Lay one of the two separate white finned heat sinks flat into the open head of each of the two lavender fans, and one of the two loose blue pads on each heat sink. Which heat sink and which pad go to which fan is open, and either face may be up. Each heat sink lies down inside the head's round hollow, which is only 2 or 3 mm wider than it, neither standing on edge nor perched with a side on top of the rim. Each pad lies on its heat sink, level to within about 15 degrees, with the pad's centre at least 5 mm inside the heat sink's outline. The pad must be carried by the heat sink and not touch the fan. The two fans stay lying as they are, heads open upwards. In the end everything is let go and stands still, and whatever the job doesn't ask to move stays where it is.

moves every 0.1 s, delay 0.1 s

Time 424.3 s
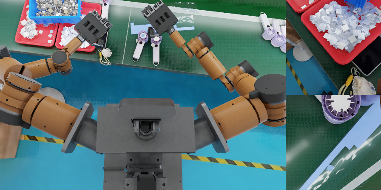C576 R510813440486596524505525403062e613792343 L440809414492599507506493600063e335772343

R503500502e502500500
hold
hold
hold
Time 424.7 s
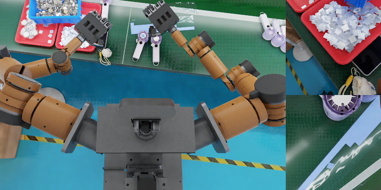C576 R511813440485596524505525403062e615792344 L440809414492599507506493600063e335772343

hold
R502502503e502499503
R507507510498499502500e507496510
R514513517496497504500e514492516
R522515523497497504500e517490519
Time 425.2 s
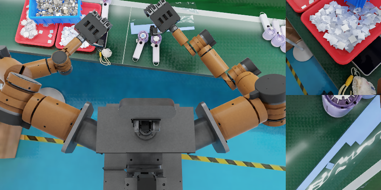C576 R514816444481596519506521402062e618790347 L440809414492599507506493600063e335772343

R528514525497498503500e517490518
R527512522496499503500e515491515
R519507515498499501500e509494509
R508503506e503498503
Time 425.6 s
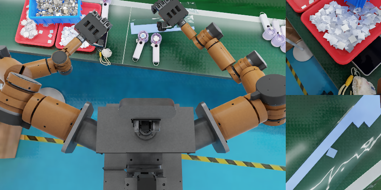C576 R524821452475596514508516402062e623787353 L440809414492599507506493600063e335772343

R502500502
hold
hold
hold
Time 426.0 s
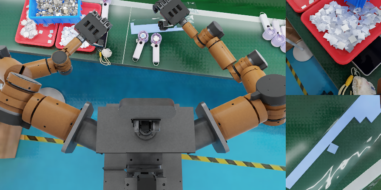C576 R524821453476596514508516402062e624787354 L440809414492599507506493600063e335772343

R505503500
R510506500
R512507501
R513507501
R513507501
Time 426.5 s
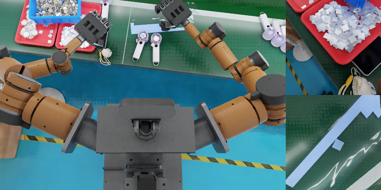C576 R529824453476596514509516402062e626787353 L440809414492599507506493600063e335772343

R512507501
R512506501
R509504501
R509505501
